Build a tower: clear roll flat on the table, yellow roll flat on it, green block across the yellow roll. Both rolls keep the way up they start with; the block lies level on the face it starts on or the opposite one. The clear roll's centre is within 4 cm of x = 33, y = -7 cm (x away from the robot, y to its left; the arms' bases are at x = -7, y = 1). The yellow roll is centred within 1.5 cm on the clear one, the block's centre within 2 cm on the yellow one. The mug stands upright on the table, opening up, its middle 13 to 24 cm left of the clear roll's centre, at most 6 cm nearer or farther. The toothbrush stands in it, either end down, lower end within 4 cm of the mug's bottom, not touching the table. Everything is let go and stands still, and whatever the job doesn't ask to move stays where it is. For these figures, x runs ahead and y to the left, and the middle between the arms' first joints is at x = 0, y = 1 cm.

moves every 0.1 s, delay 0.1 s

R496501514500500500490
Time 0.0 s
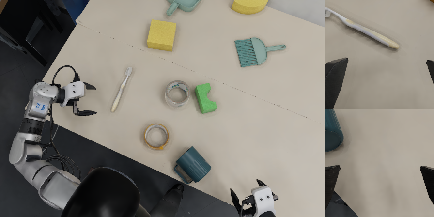C574 R562708246476565572596502530084e538679187 L443713317576565507510498401085e403683267

R492502527500501499490
R486505548500500500494
R482509560
R478511566498500501500
R477515564496501501500
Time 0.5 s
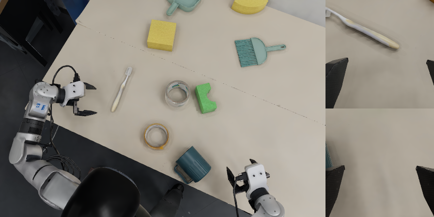C574 R557707269476562575595501530075e541682199 L443713317576565507510498401085e403683267

R476515563495502500500
R478515562495503499500
R478514562494505498500
R478513562494506498500
R482511550495506497500
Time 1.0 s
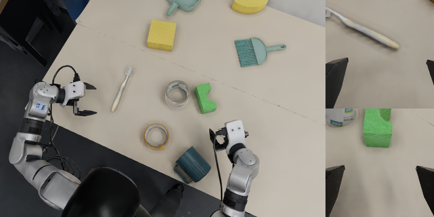C574 R544711302479564573597503525075e540685224 L443713317576565507510498401085e403683267

R488510537495505497500
R496505519497503497500
R499501509
R500498503
R498496504
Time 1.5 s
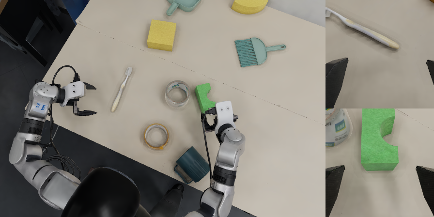C574 R543714308483568571598503521075e536684234 L443713317576565507510498401085e403683267

R497495504
R498495504
R498496503
R498497503
R499498502
R499498501
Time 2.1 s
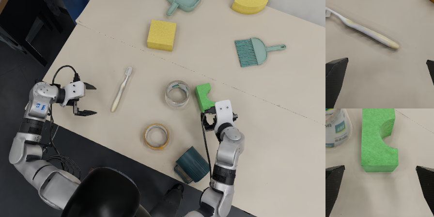C574 R542713308483568572598502522075e536684235 L443713317576565507510498401085e403683267

hold
hold
hold
hold
R499511506500499500500
R498521512
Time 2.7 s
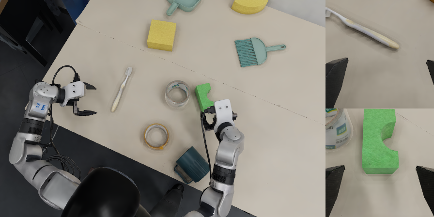C574 R542715310482567572597502523075e534684237 L443713317576565507510498401085e403683267

R498529516500499500500
R499531516
R500527512
R501522507
R501513503499499499460
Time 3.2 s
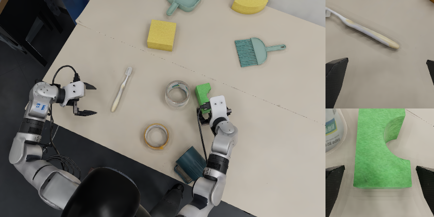C574 R541725316482567572597502523075e530683242 L443713317576565507510498401085e403683267

R501506501499499499460
R500502499499499499460
R499502499499499500460
R498501499499499500460
R499502499499500500460
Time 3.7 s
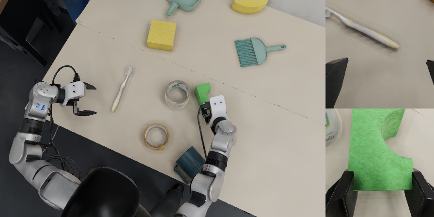C574 R541726316482567572597502523041e529682244 L443713317576565507510498401085e403683267

R499501499500500500460
hold
hold
hold
hold
